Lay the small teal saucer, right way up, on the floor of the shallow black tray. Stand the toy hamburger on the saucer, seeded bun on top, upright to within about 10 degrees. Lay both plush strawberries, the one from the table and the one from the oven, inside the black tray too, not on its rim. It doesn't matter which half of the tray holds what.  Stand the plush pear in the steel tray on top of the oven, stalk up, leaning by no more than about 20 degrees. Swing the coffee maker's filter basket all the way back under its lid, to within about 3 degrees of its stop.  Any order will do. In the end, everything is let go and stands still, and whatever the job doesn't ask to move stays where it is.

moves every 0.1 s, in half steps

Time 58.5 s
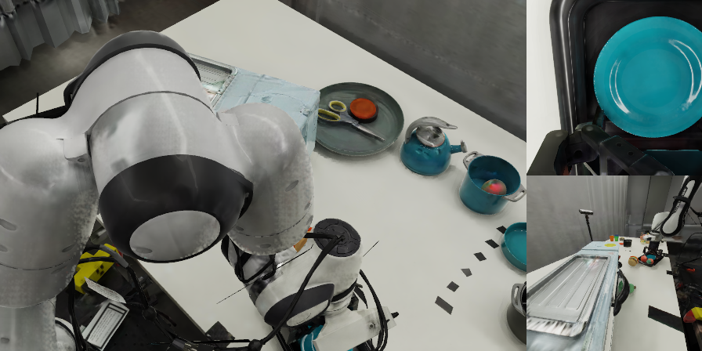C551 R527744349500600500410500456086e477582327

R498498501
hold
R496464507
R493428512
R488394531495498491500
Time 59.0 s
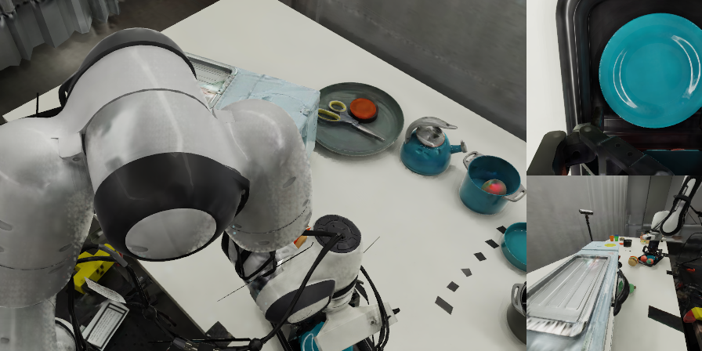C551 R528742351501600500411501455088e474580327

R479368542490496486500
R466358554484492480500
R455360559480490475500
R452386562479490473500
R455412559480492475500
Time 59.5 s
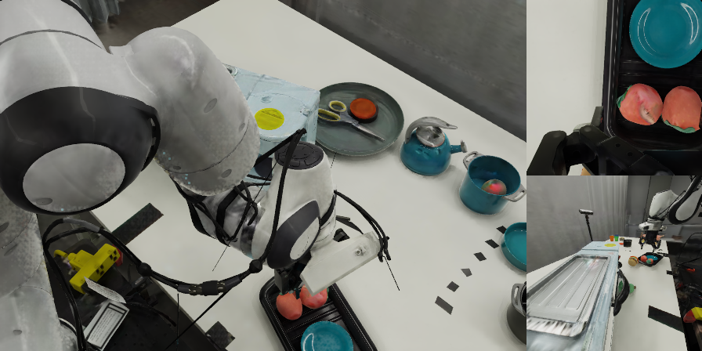C551 R525721365517598492415510449088e456570329

R460450556481494477500
R468476555481496478500
R474496560484496480500
R482502566484496480500
R488508572484496480500
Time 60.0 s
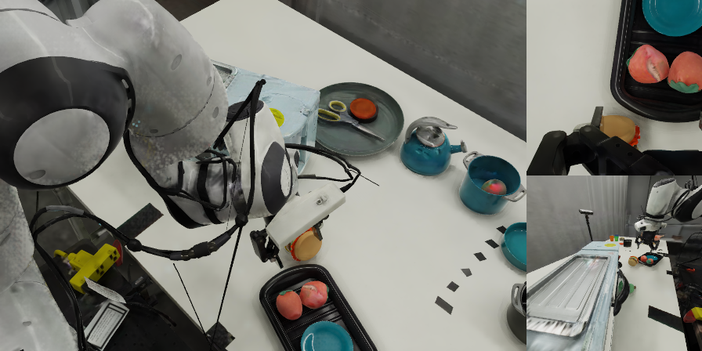C551 R518717378531594484420517443088e450568333

R489514576484496480500
R491516576484496480500
R493516567484496482500
R496512556485496486500
R502508535489498491500
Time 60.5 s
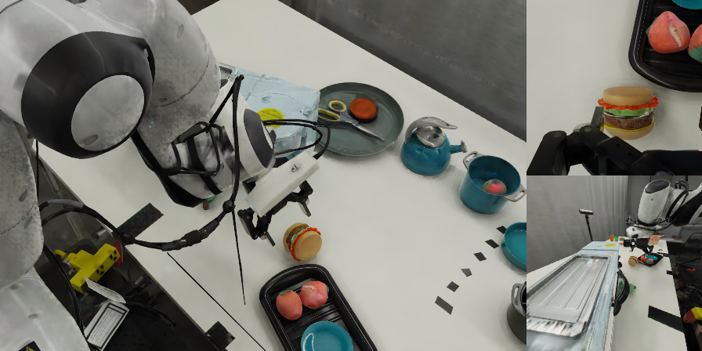C551 R515719392542588479424521439088e451571342

R504506526491498492500
R504504520491500492500
R501504518491500492500
R497502520491500492500
R497502520491500492500
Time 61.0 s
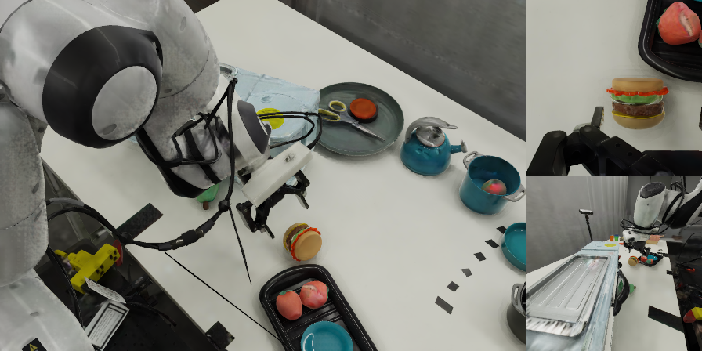C551 R515720396546586477426523437088e452573346

R497502520492500494500
R499502517494498493500
R498502515494500493500
R500502506494500495500
R501500502495500497500
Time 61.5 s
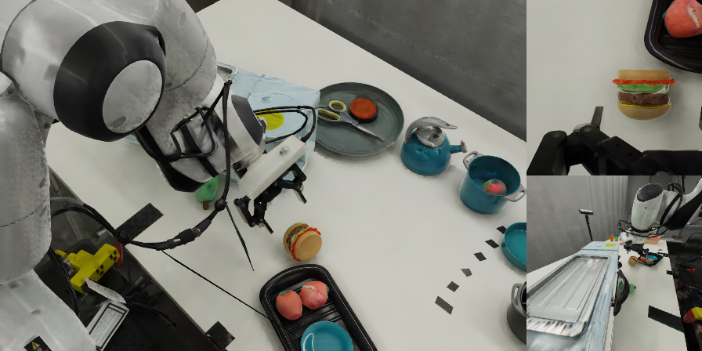C551 R514721399548584476427524436088e452575348

hold
R501498498
R501498496
R501498496
hold
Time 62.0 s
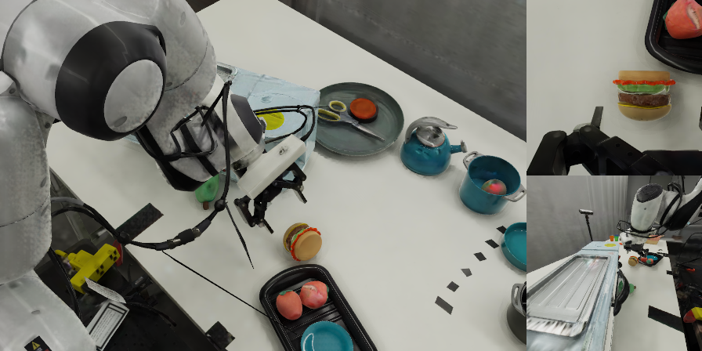C551 R514721399549583475427524436088e452575348

hold
hold
hold
hold
hold
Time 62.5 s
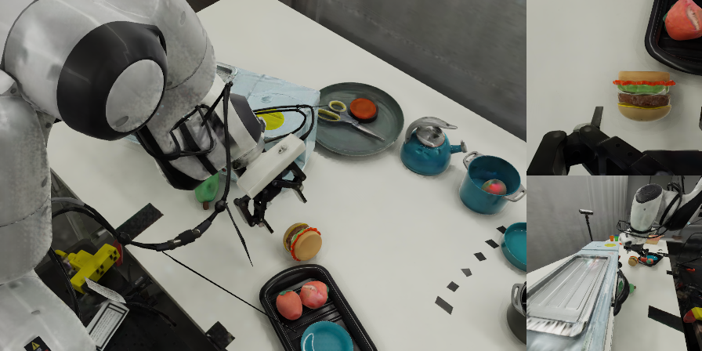C551 R514721399549583474427523435088e452575349

hold
hold
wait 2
R506518498
R513536494
R521552492
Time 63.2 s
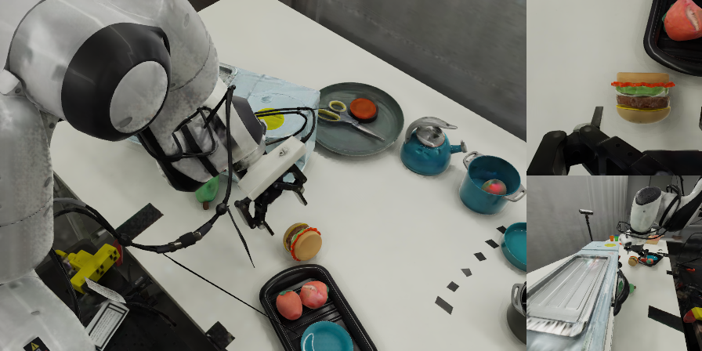C551 R515723398549583474427523436088e453576350

R526562490
R527564494
R524558497
R521548500
R516532504
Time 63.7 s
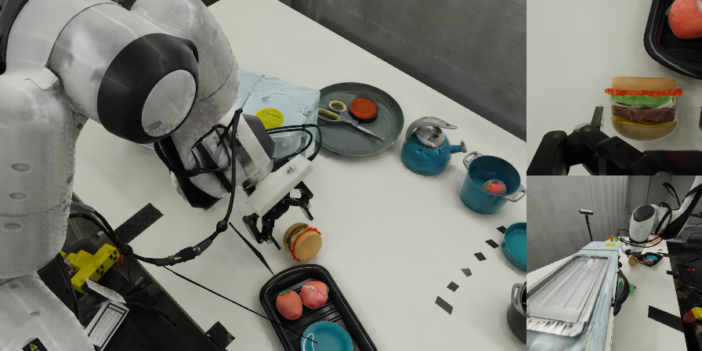C551 R518732396549583472427522436088e459581354

R514526504
R512520505
R511520503502496501500
R511522501
R512522499
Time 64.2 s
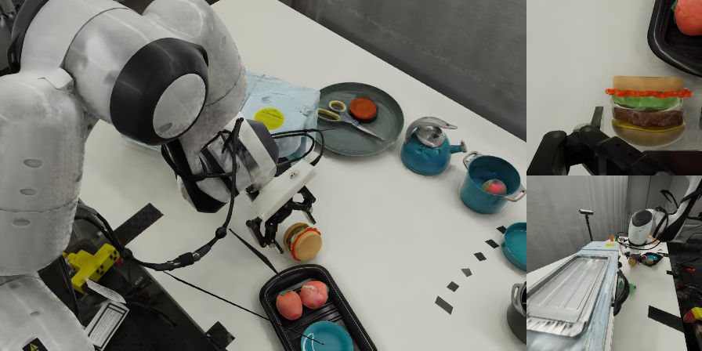C551 R520736396549583472427522435088e461584356

R512524499
R511518501
R507514502
R505508503
R503504503
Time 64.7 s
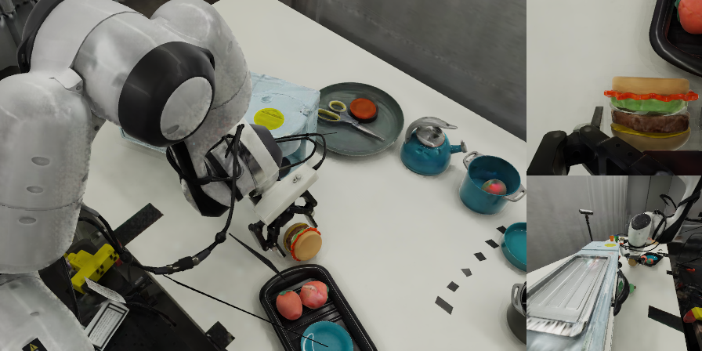C551 R521738395549583472427522435088e462586357

R503502503
R503502503
hold
hold
hold
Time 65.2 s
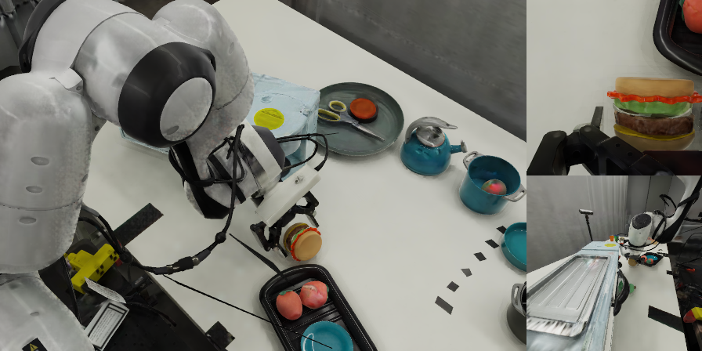C551 R522738396549583474427522435088e463586357

hold
hold
hold
hold
hold
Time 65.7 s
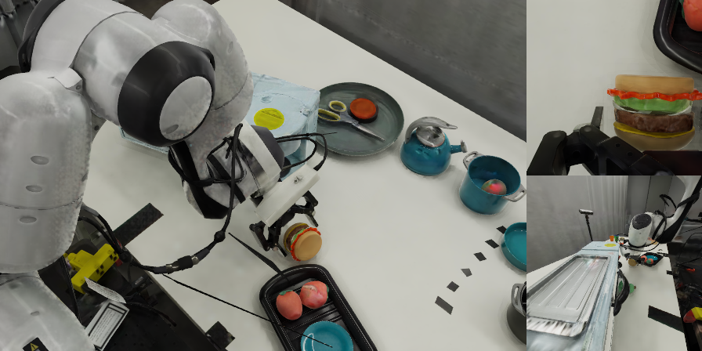C551 R521738396549583474428522435088e462586357

hold
hold
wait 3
R499500498500500500460
R499500498500500500460
R499500498500500500460
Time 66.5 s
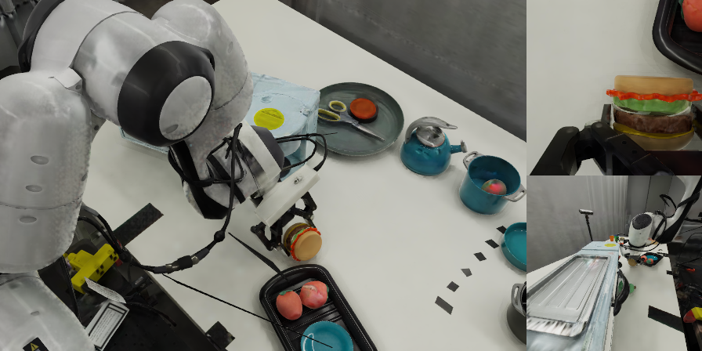C551 R521738396549583474428522435072e462586357

R499500498500500500460
R499500498500500500460
R499500498500500500460
R499500498500500500460
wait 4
R499464496
R498426494501500504490
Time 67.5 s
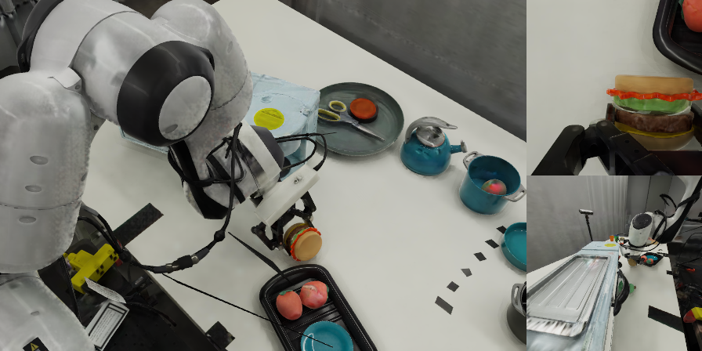C551 R521738396549583474428523435068e462585356

R501408483503502518490
R502396470503504532490
R503400460507506544490
R500410452508506550490
R498418451510504553490
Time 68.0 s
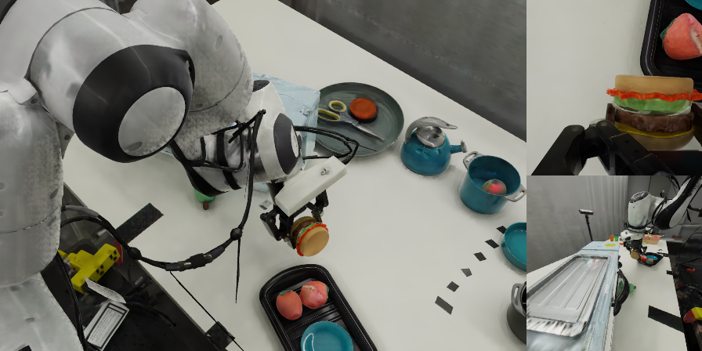C551 R523724390529592474421508440068e459576345

R493424454510504555490
R491428455510504555490
R489428457508502556490
R491426463510502555490
R495426470511502557490
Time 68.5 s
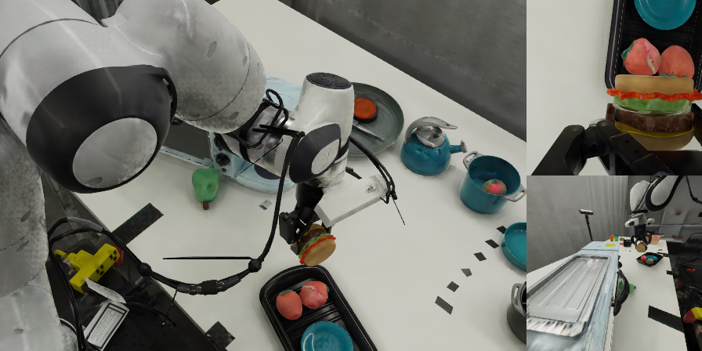C551 R523712379494597477418482445068e457571334

R496426474518502553490
R500426479523502550490
R498430480535504540490
R499432482545504533490
R498450478553506524490
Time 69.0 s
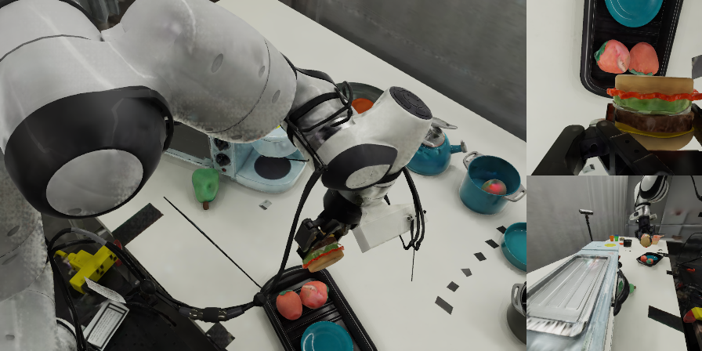C551 R524703371469595493421470446068e459571328

R498466471556506521490
R496492466558508518490
R496512464559508516490
R496524466561508515490
R501532468560508513490
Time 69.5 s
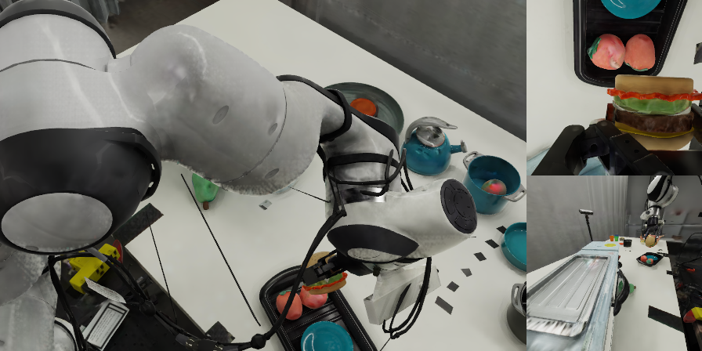C551 R524705360460588526420480444068e461571321

R506536471560508513490
R511536474562510513490
R515536475562510513490
R524534476564510512490
R531532478564510512490
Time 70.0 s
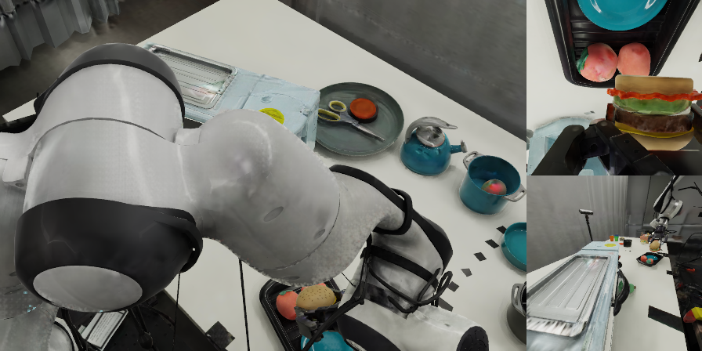C551 R522714350455570555417488446068e472577313

R536534479564510510490
R538542487554510507490
R537546497545508503490
R536532510535504500490e554568444
R533526521526502496490e540554453
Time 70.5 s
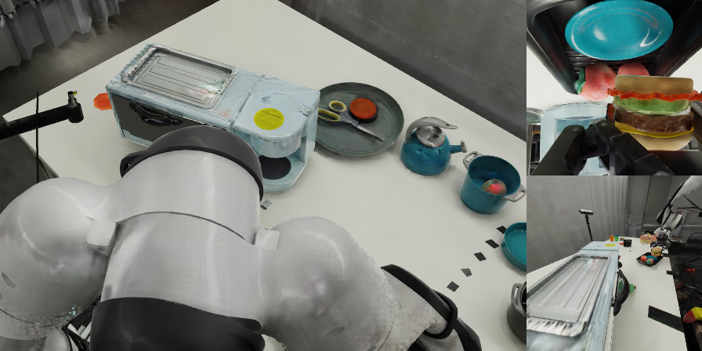C551 R523724344454553571414494449068e485589303

R533518526521500494490
R529514521517500493490
R528514517512498492490
R527514515510498491490
R525512514510498491490e510526464
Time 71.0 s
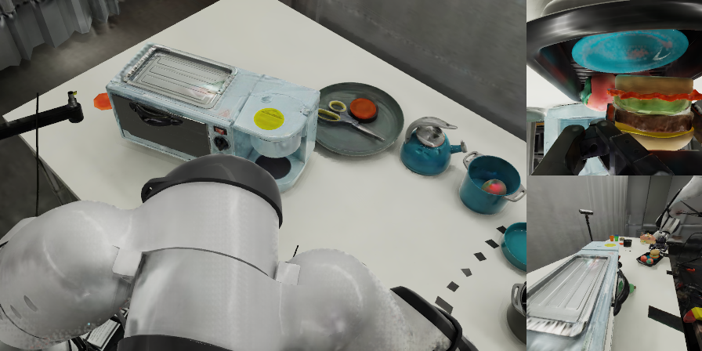C551 R524729345454550573414494450068e489594300

R525512514510498491490e508526458
R524510512510500493490
R524510510511502495490
R524506510509502495490
R524500512508500493490
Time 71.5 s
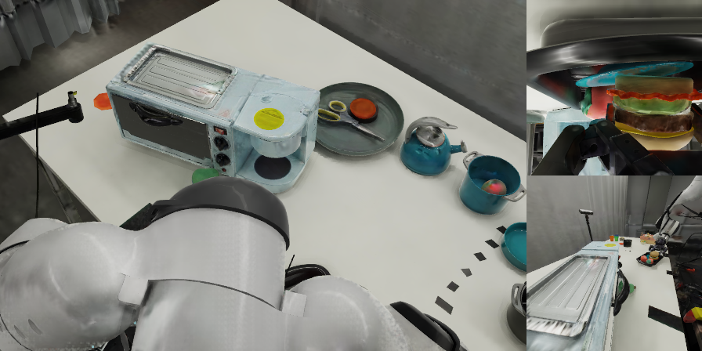C551 R524732345455550574414496450068e490597296

R525494514508498493490e501514475
R525494514507498494490e501512475
R525494514507500494490
R524494512507502494490
R519496509507502496490
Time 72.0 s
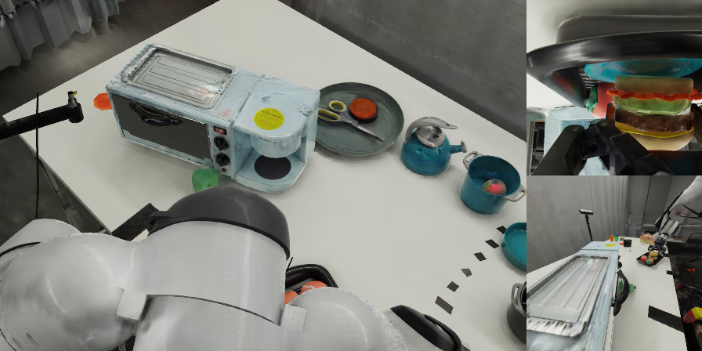C551 R526732346455549574414498449068e490598293

R512496505
R505498503
hold
hold
R498496501
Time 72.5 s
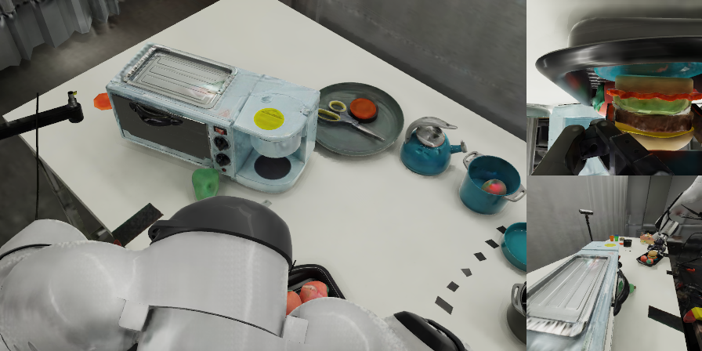C551 R527732347456548576413500450068e490599292

R498496501
R498496501
R498496499
R498496499
R498496499
R498496499
R498496499
R498496499500500500521
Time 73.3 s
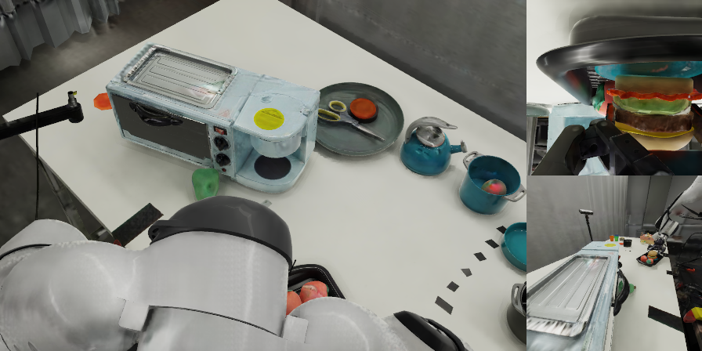C551 R527732347456548576414500450068e490599292

R498496499500500500520
R498496499500500500521
R498496499498500501513
R508466483e481482477
R518434468e467468472
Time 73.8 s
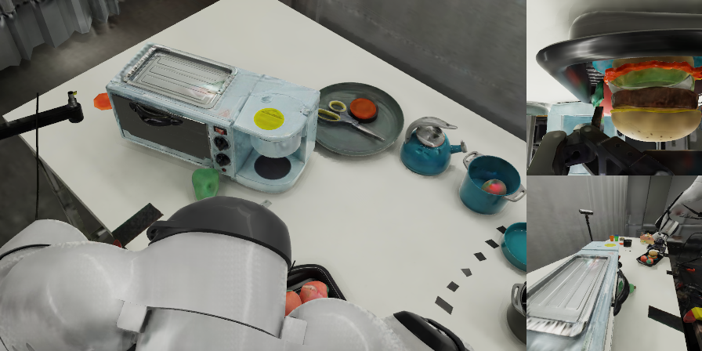C551 R527730346455548575414501449088e489598292

R513420473
R506418484495506504500
R481440520491508505500
R457458552490510507500
R443472575488514508500
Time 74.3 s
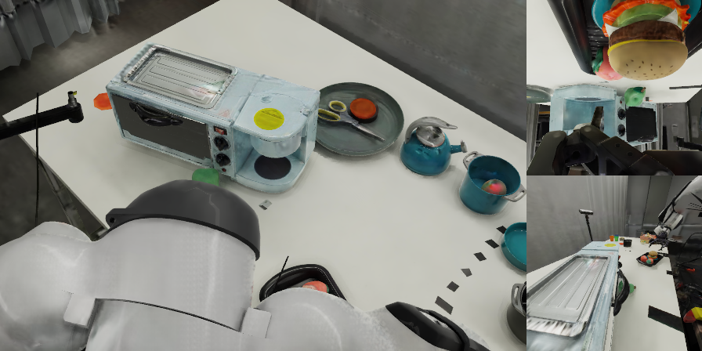C551 R527718345456548576413500450088e483591290

R441480582485516506500
R442484580485518505500e451440539
R444482577483518505500e448440542
R445480575483520505500
R446478570483520505500
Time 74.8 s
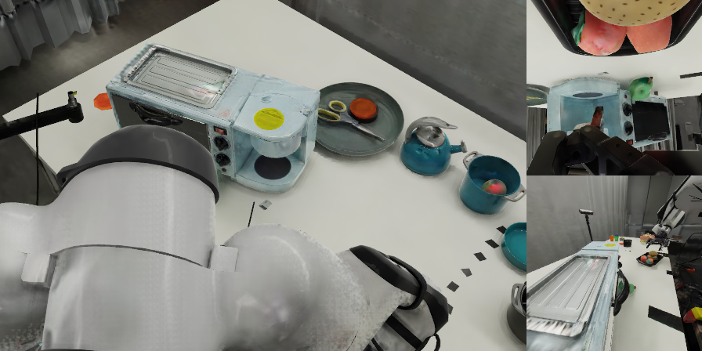C551 R516714362459549577410493456088e476582297

R446480566485520505500
R448482565482520503500
R448486565482520503500
R449488567482518503500
R449492567480518504500
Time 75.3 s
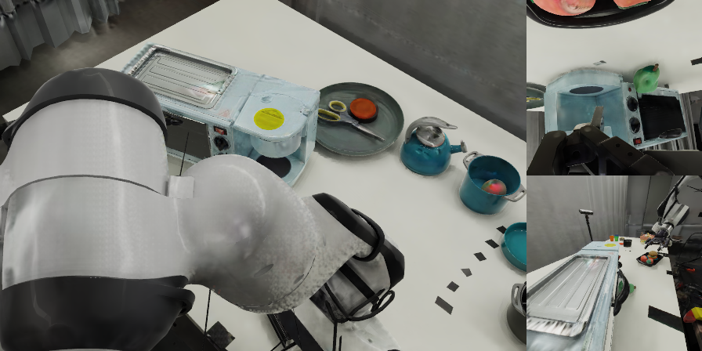C551 R505710376464552578407488465088e469575305

R451496567480518504500
R451500567480518504500
R451504567482518503500
R453508566482518503500
R453512566482518503500
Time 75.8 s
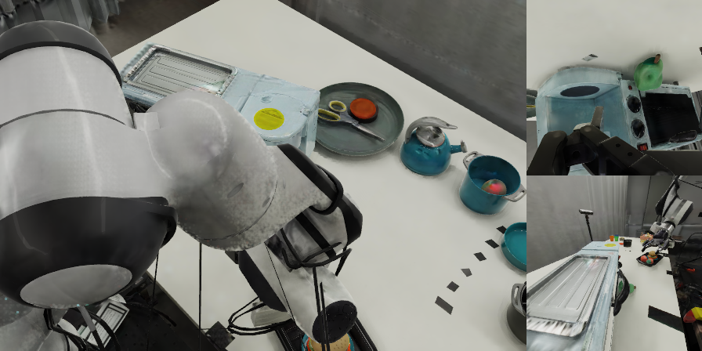C551 R495711389469555577405483473088e463571313

R455516566483518505500
R455518566483518505500
R455522567483518505500
R455524567485516505500
R454528570485516506500
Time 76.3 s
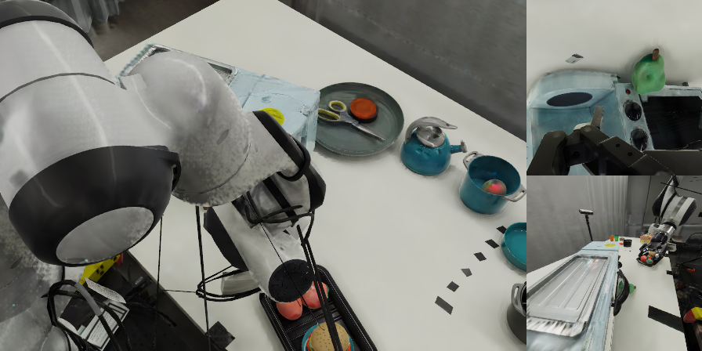C551 R485714402473560575404479482088e461570320

R453530572485516506500e516514541
R453532574488518508500e526520540
R454532578488518508500
R473526558491512505500
R477526555493512504500
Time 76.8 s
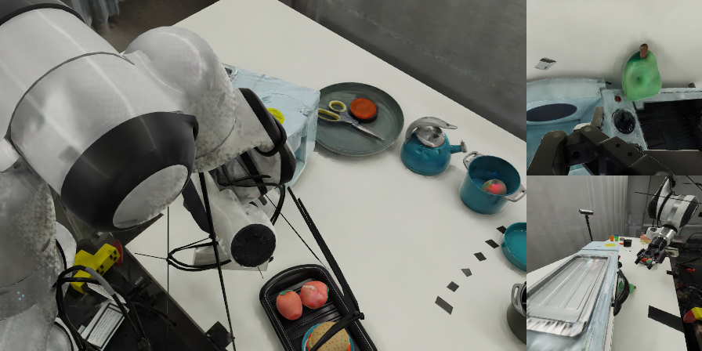C551 R476718414476564573404475490088e463572327

R482524551493512504500
R479524550493512504500
R483520541495510504500
R484520538495508504500
R487518533495508504500e513516530
